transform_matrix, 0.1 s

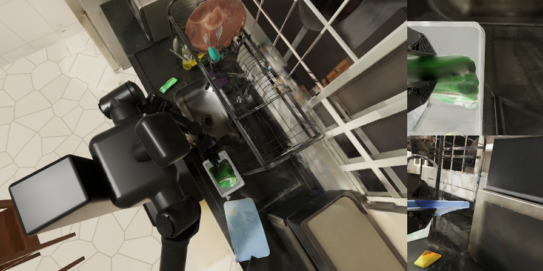R 156 -577 251, 78 59 -22, -5 -29 -96, 11. L 241 -128 71, 4 -46 -89, 5 -89 46, 38. Camera 118 -183 1310, 12 21 -97, 87 -49 0
right matrix: 0.626 -0.053 0.778 0.156 -0.756 -0.286 0.588 -0.577 0.191 -0.957 -0.219 0.251; gripper: 0.011
left matrix: 0.998 0.054 0.035 0.241 0.064 -0.886 -0.460 -0.128 0.007 0.461 -0.887 0.071; gripper: 0.038

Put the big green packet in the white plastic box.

right matrix: 0.625 -0.054 0.778 0.156 -0.757 -0.285 0.588 -0.576 0.191 -0.957 -0.219 0.251; gripper: 0.000
left matrix: 0.997 0.064 0.034 0.243 0.072 -0.907 -0.416 -0.129 0.004 0.417 -0.909 0.068; gripper: 0.058
